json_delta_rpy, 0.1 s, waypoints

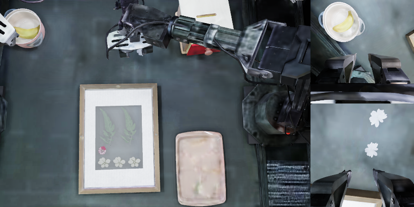R 189 -29 64, 0 1 -100, 15 -99 -1, 37. L 187 303 167, 1 -1 -100, -57 -82 0, 24. Camera -79 -55 810, 14 -4 -99, -1 -100 4

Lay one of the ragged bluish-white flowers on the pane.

{"right": {"position": {"x": 28.3, "y": -7.9, "z": -4.9}, "rotation": {"roll": -0.9, "pitch": 0.5, "yaw": -3.5}, "grip": 0.61}, "left": {"position": {"x": 0.6, "y": -1.1, "z": 0.1}, "rotation": {"roll": 0.0, "pitch": 0.0, "yaw": -0.3}, "grip": 0.38}}
